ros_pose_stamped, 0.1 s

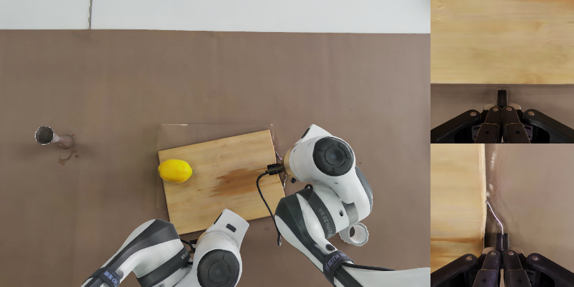R 516 -200 13, 1 0 -100, 20 -98 0, 3. L 326 2 17, 0 1 -100, 20 -98 -1, 0. Camera 462 12 856, 14 -2 -99, 0 -100 2
right_pose: {position: {x: 0.5158, y: -0.2003, z: 0.0131}, orientation: {x: 0.995, y: 0.102, z: 0.004, w: 0.001}}
right_gripper: {position: 0.0029}
left_pose: {position: {x: 0.3264, y: 0.0016, z: 0.0166}, orientation: {x: -0.995, y: -0.098, z: 0.000, w: 0.003}}
left_gripper: {position: 0.0001}

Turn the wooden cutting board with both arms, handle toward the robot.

right_pose: {position: {x: 0.5099, y: -0.1990, z: 0.0525}, orientation: {x: 0.995, y: 0.097, z: 0.000, w: -0.002}}
right_gripper: {position: 0.0000}
left_pose: {position: {x: 0.3313, y: 0.0040, z: 0.0176}, orientation: {x: -0.996, y: -0.094, z: 0.000, w: 0.003}}
left_gripper: {position: 0.0000}
